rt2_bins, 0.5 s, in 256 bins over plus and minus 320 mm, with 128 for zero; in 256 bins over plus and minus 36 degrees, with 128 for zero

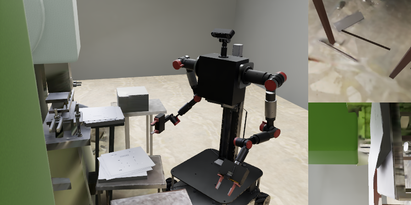R 372 -365 77, 97 25 0, 0 0 -100, 70. L 543 389 29, 73 0 -68, -1 -100 -1, 70. Base. Head 0 36. Camera 1648 1021 979, -64 -69 -34, -73 68 0

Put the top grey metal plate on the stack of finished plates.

0 128 128 128 128 128 128 0 128 128 128 128 128 128 0 138 130 135 128 128
